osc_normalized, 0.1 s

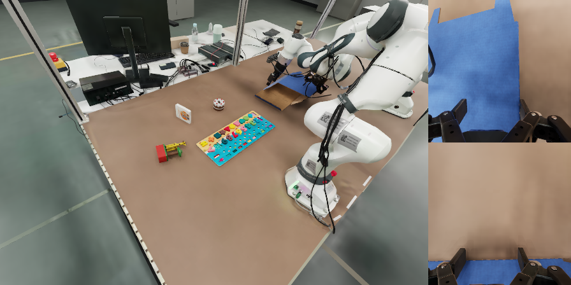R 632 -30 8, 20 2 -98, 11 -99 0, 80. L 360 -38 100, 34 -22 -91, -94 -11 -32, 80. Camera -58 1153 752, 48 -46 -75, -63 -77 8

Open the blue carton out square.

[-0.003, 0.003, 0.002, 0.000, 0.000, 0.000, -0.83, 0.007, 0.004, 0.008, 0.000, 0.000, 0.000, -0.83]
